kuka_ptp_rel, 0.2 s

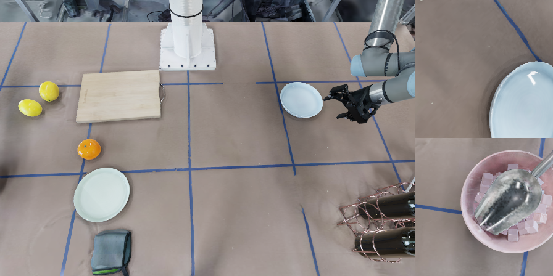R joints 83 -85 93 -89 137 3, 540 -720 219, 1 6 -100, 14 -99 -6, 87. L joints -60 -89 -87 -119 -153 7, 397 564 74, -30 -29 -91, -64 -64 42, 87. Camera 853 4 825, -42 7 -91, 6 100 5

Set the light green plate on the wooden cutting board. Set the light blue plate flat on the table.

L: PTP_REL {A1 -0.08, A2 -0.04, A3 0.03, A4 0.18, A5 -0.08, A6 0.08}
